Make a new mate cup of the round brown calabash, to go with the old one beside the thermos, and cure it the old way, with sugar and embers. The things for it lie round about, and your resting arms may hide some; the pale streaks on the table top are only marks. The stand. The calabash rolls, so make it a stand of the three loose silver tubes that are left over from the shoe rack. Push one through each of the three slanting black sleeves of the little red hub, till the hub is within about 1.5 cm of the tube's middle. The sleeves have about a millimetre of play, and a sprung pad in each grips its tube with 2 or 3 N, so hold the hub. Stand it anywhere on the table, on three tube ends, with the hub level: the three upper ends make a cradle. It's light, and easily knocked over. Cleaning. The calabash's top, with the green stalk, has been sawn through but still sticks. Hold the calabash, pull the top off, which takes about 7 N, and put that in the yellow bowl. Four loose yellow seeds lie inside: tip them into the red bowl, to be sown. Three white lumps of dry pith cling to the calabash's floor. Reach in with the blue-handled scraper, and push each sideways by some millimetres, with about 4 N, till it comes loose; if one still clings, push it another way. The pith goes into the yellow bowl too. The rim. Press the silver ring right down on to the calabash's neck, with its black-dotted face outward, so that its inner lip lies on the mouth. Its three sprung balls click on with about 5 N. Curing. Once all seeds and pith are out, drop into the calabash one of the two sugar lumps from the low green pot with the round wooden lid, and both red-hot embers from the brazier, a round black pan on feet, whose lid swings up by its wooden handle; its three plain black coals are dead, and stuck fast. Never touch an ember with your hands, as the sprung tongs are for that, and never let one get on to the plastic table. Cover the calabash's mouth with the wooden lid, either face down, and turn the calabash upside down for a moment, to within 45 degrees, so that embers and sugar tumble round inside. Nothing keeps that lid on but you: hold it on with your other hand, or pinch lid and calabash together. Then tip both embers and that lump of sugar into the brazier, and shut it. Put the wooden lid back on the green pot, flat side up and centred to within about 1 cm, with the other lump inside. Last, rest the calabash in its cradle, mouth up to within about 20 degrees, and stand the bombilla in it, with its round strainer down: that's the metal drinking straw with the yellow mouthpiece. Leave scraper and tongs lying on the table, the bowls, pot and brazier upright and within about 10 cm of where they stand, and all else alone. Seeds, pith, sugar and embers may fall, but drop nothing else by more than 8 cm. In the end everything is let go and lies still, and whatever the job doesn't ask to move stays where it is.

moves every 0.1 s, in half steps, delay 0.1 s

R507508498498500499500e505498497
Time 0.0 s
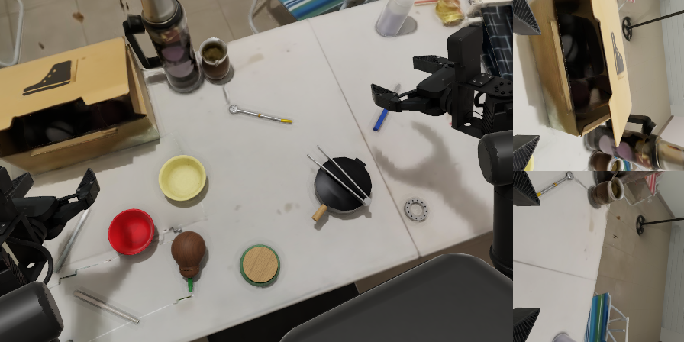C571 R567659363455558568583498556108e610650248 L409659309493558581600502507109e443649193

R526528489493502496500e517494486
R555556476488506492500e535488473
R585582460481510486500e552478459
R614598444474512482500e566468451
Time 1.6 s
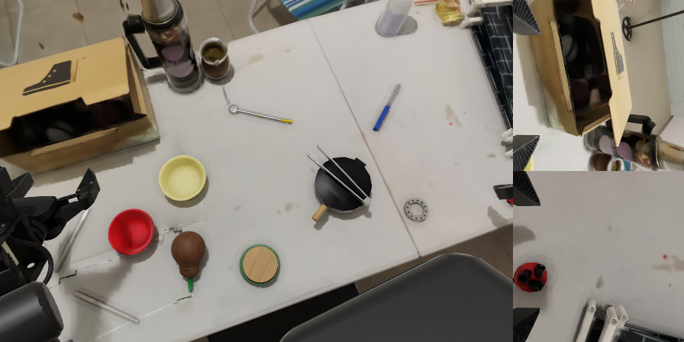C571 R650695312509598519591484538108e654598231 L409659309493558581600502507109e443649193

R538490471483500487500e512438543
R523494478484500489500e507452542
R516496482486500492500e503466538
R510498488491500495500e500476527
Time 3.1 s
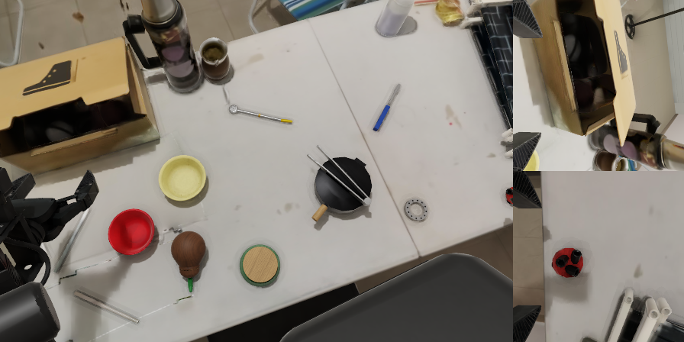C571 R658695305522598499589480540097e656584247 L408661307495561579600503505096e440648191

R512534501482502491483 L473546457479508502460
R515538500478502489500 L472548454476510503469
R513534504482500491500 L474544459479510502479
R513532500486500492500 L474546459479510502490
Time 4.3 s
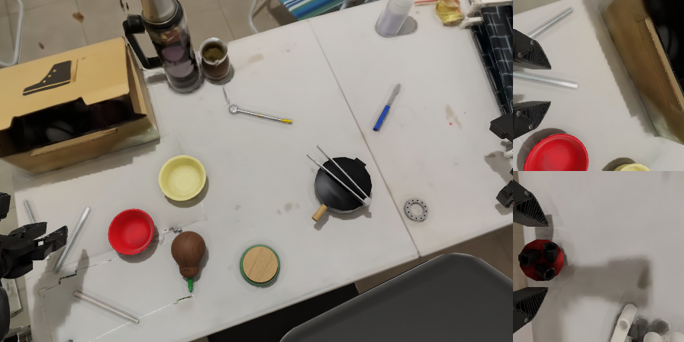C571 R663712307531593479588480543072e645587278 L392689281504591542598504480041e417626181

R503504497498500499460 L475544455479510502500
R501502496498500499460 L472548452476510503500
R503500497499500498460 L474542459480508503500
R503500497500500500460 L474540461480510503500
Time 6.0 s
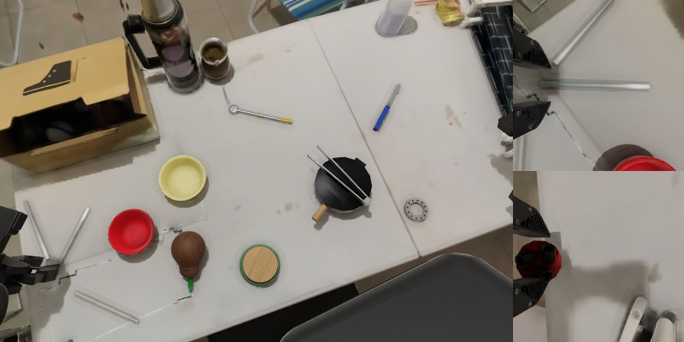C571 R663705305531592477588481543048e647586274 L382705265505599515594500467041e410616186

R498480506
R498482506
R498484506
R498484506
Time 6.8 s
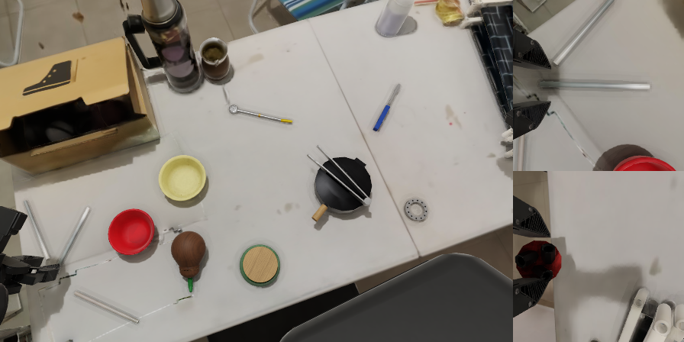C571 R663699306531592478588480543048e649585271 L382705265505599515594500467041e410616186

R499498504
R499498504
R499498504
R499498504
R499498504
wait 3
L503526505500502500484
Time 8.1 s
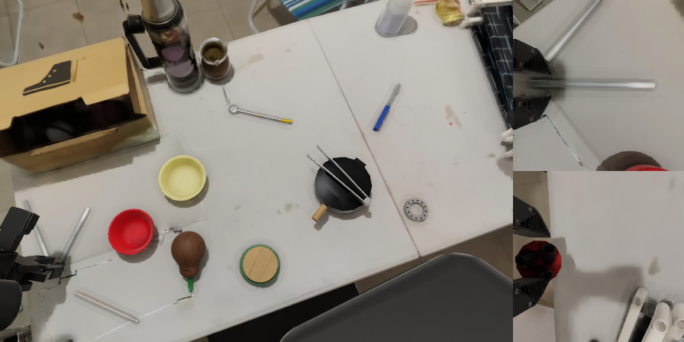C571 R663699306531592478588480543048e649585271 L383714266505599514594501466026e412621188

L503518503
L503510503501500498475
L503506503501500498475
L504502499500500500483
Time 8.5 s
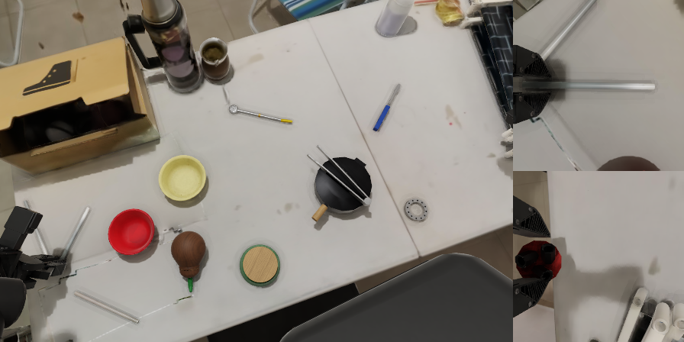C571 R663699306531592478588480543048e649585271 L383715267505599515594500466007e412622189

L505502497500500500494
L507504498500500500494
L505504497500500500494
L504458499
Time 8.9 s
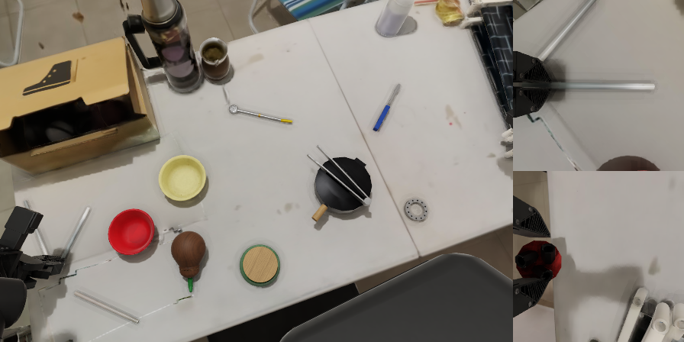C571 R663699306531592478588480543048e649585271 L383715267504599515594501466007e412621188

L504414499
L497432503
L499478502
L506504495
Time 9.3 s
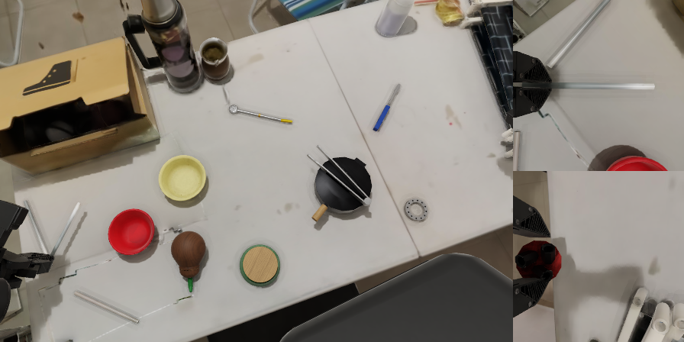C571 R663699306531592478588480543048e649585271 L383704267504599515594501466007e410616187

L505502497
L504502499
L504502499
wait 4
R470494497503492505490 L514496508503510497494
R441490495507484512490 L524492517505518497494
R424488495508482517490 L525488520507520498494
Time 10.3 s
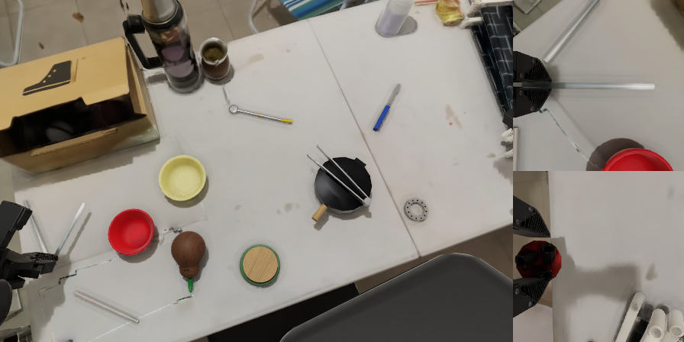C571 R659698306530593480587482546048e650585269 L385704268506598516593500462007e410616186

R426488495508482517490 L525488520507520498494
R426486497510482517490 L525490520507520498494
R427486493510482517490 L525490520507520498494
R427486493508482517490 L525490520507520498494
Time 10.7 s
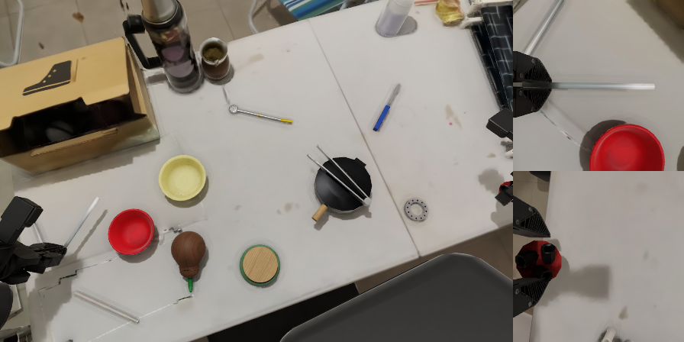C571 R644695305521597489582489557048e653585261 L391701273511597520586501449007e409615185

R424488495508482517490 L525490520506522500494
R426488495508482517490 L525490520506522500494
R427486493508482517490 L525490520505520497494
R427486493510482517490e506484481 L525488522507520498494
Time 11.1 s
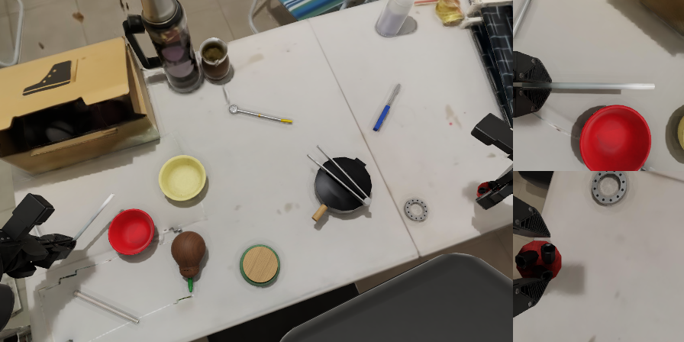C571 R629693304510599497575495566048e654585255 L396699277515596523577502437007e409614185

R427488493508482517490e505482483 L522488523507520498494
R434490485506482514490 L524490519506520500494
R431490486506482514490 L523488521506520500494
R428488489508482517490 L525488522507520498494
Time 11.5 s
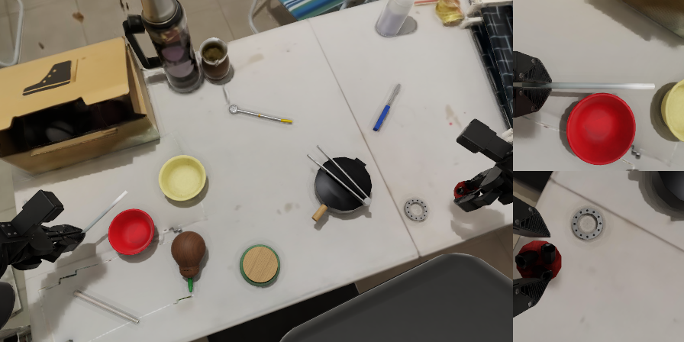C571 R613690303497600504564498576048e655583251 L403697282521595525566505425007e408613186

R428488491508482517490 L522488523507520498494
R429488488506482516490 L523490521507520498494
R429488488506482514490 L525490522507520498494
R429488488508482515490 L525490522507520498494
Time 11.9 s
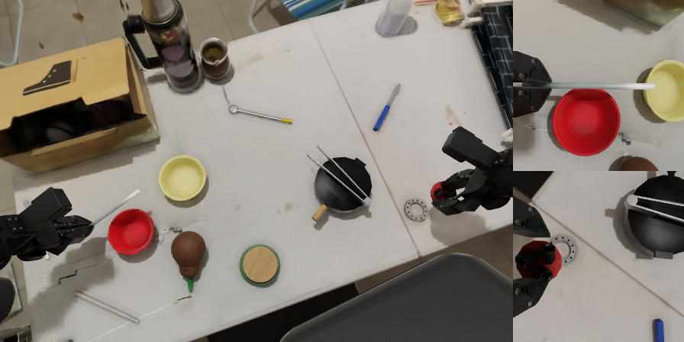C571 R598686302485598509554500584048e656583249 L408695286526593526554508416007e408614188

R429488488508482517490 L524490524507520498494
R430490484506482516490 L524490524507520498494
R429492486504482516490 L526488524509518498494
R427490485504482516490 L526488524509518498494
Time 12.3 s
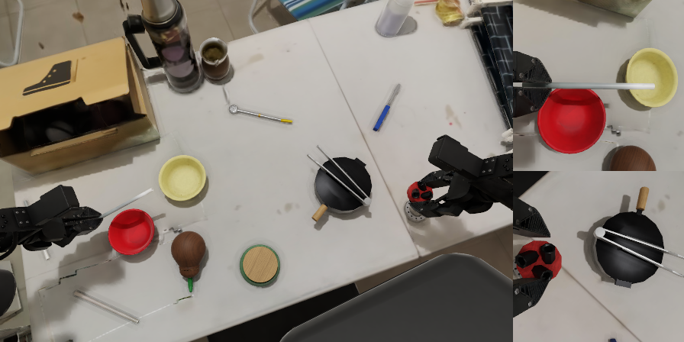C571 R583684301472595513542501591048e656583249 L413692291531591526542512410007e409616191

R427490485506480516490 L525490522507520498494
R427490485506480516490 L524490524507520498494
R428492483506482514490 L524488526507520498494
R427490485506482514490 L526488524507520498494
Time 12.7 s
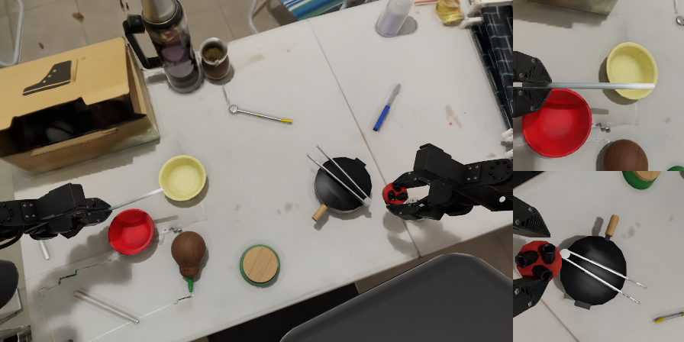C571 R570681300461591514531499595048e655583251 L418690294536590526530515406008e409618194

R428490483506480516490 L524488524507520496494
R429490486506480516490 L524490524507520496494
R430492482504482516490 L524490526507520498494
R427492485506482516490 L526488524509520498494
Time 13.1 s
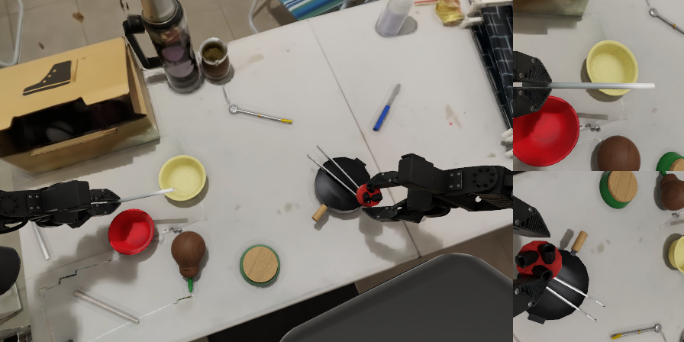C571 R555678299449585513518496598048e654584257 L423688298542588524516519403008e410620199

R429492486506482514490 L526488526509520498494
R433492487504482514490 L524490524507520498494
R431492488506480514490 L526488524507518498494
R431494488506480514490 L524488524507518498494
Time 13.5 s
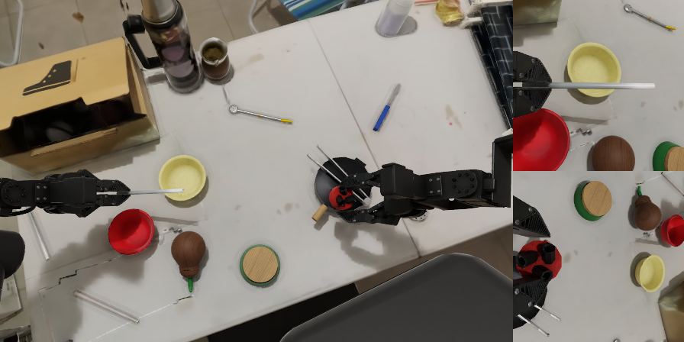C571 R540675297438578510506492599048e651585266 L429686303546586522502524403008e412623205

R431494486506482516490 L526488524507520498494
R432492489506482516490 L526488526507520498494
R433494487504482514490 L526488526507520498494
R432494489506482514490 L524488524507520498494
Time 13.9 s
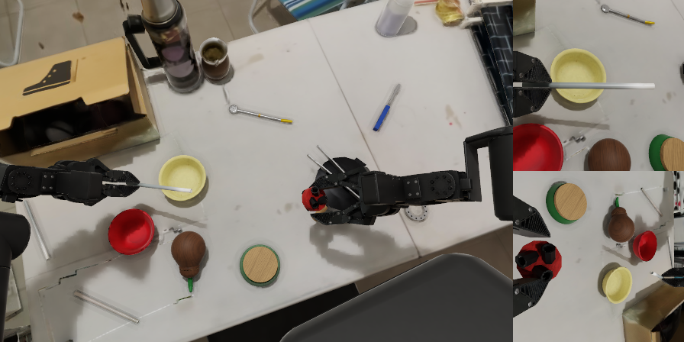C571 R525672295428570505494486599048e646586277 L435684307551584519488529405008e414624213

R430494490506480514490 L524488524509520498494
R432494489506482514490 L526488526509520498494
R430492490508482515490 L526490524507520498494
R430492490506482514490 L526488524507520498494
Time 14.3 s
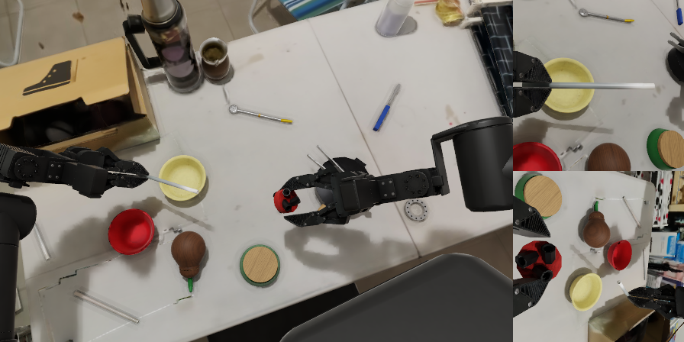C571 R511669293421561499483479596048e637589288 L440682311555582516475534409008e416625221

R429492492506482514490 L524488524507520498494
R429490492508482515490 L526488526507520496494
R436492492506482514490 L524488524507518498494
R445494495505484512490 L521488521505514497494
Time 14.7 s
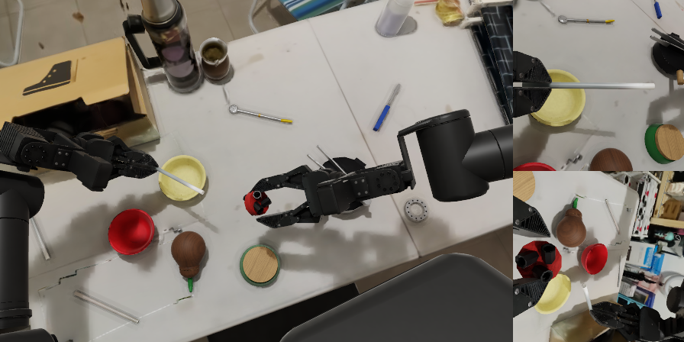C571 R496667292415552491473472592048e627592297 L445680316558581511462539416008e420624231

R457498496506488508490 L516490517504512499494
R464496496504492507490 L513494514504510499494e502480528
R472496496502494507490 L510496509502508499494e500480523
R478500498501494504490 L505498506502506501494
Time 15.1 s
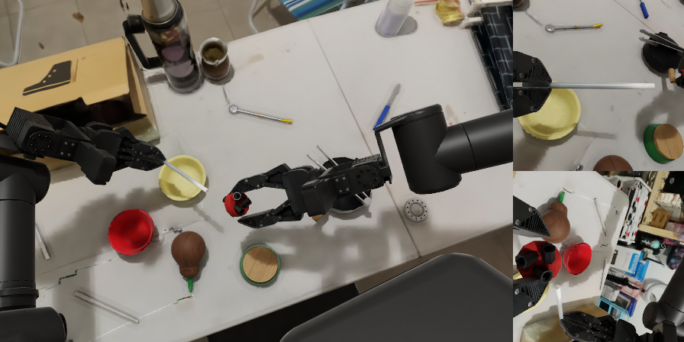C571 R487665291413546486468466588048e620595302 L449678319560579509456542421008e422622237

R488502499 L506496500
R496502499 L512494495
L511496491
L511498491
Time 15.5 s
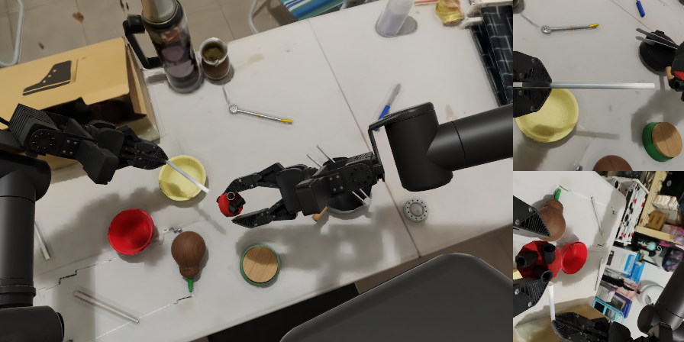C571 R485665291412546485467465588048e618595303 L450677318560580508454542422008e421621237

L511496491
L507498492e489492488
L501500496e491490495
hold
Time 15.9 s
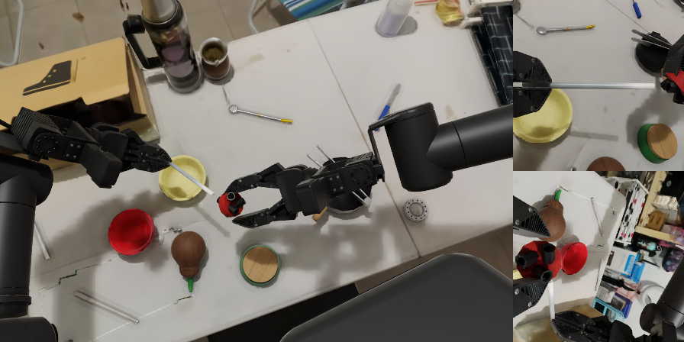C571 R485665291412546485467466588048e618595302 L452677317560579509455543422008e420622235

hold
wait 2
L504494499
L509490498
L512490495
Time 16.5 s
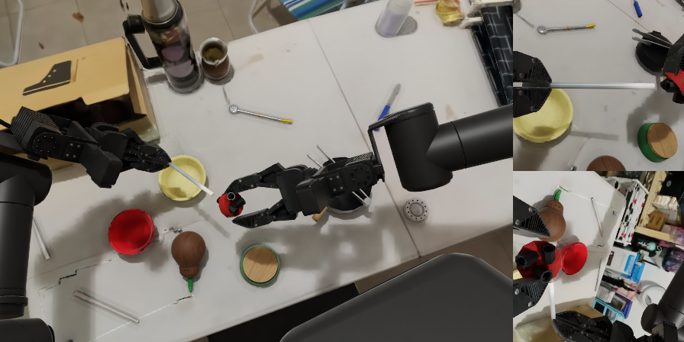C571 R485665291412546484467466588048e618595302 L453676317560580509455543422008e419621234

L511494491
L506498493
hold
hold
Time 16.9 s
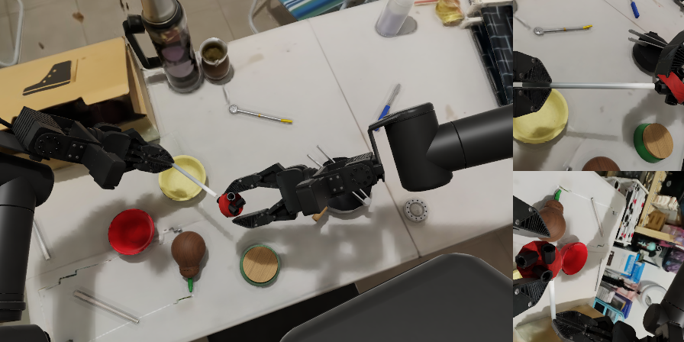C571 R485665291412546484466466588048e618595302 L454675316560580508454543422008e418621232

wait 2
L503500497501502502494
L506498495
L506498493
L506498493
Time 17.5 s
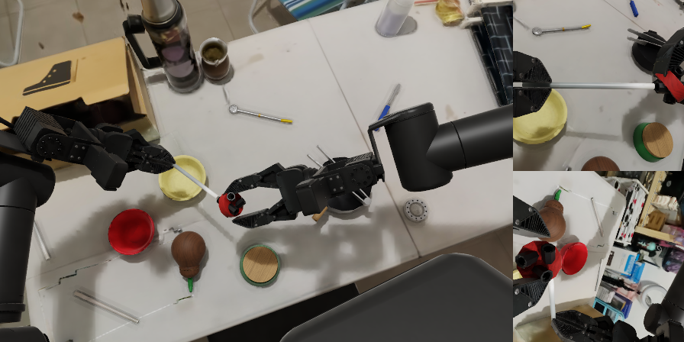C571 R485665291412546484467466588048e618595302 L455674315559580508453543422008e418621232

L504500495
hold
L501500498
L502500499
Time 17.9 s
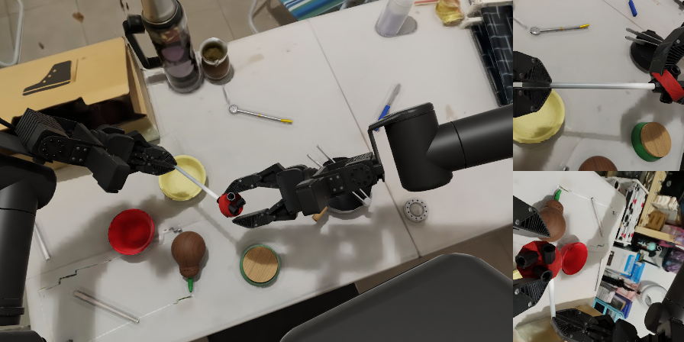C571 R485665291412546484467466588048e618595302 L456674315559580508453543423008e417621231

L502500499
L502498499
L501498496
L501498496
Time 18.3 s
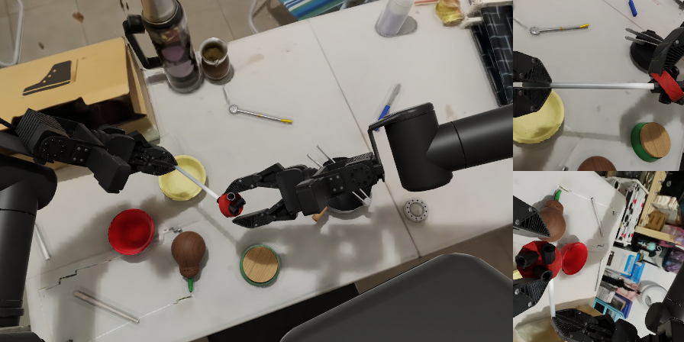C571 R485665291412546484466466588048e618595302 L456674314559580508453543422008e417622230

L506498493
L510496493
L508498494
L503500497
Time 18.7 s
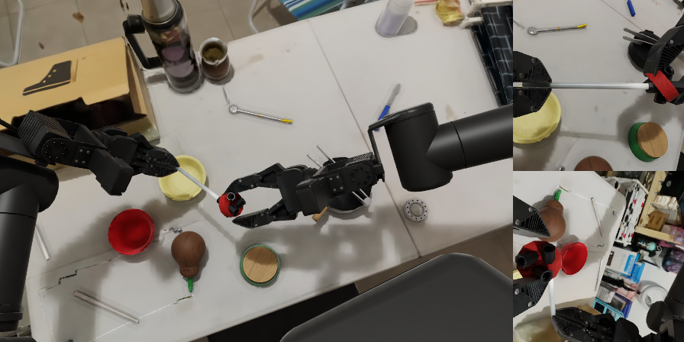C571 R485665291412546484466466588048e618595302 L458673313559580508453543423008e417622228

hold
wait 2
L514494487
L528488475
L536486469
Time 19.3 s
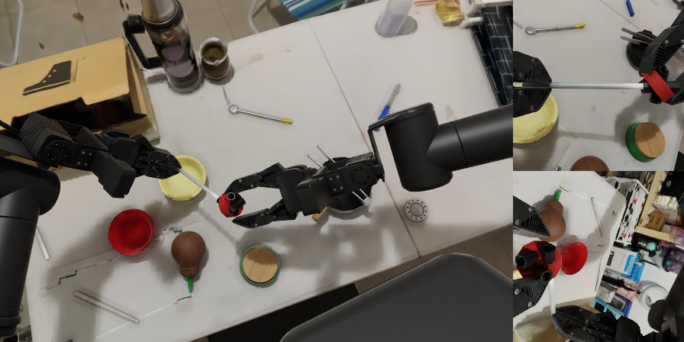C571 R485665291412546484466466588048e618595302 L459673312559580509454542422007e416622226

L538486469
L538486469
L538486469
L536486471
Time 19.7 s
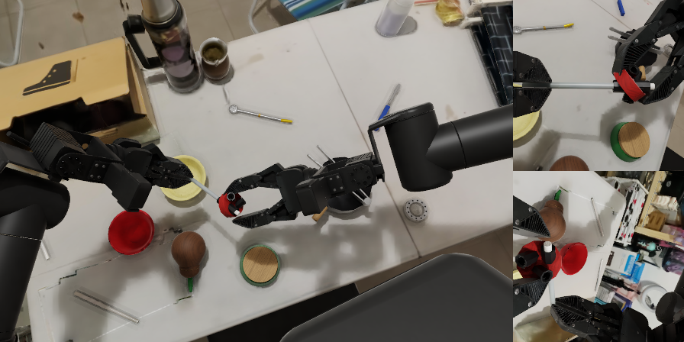C571 R485665291412546484466466588048e618595303 L466670306559580509454542422007e414622220

L530488475
L525492480
L514496487
L511496491
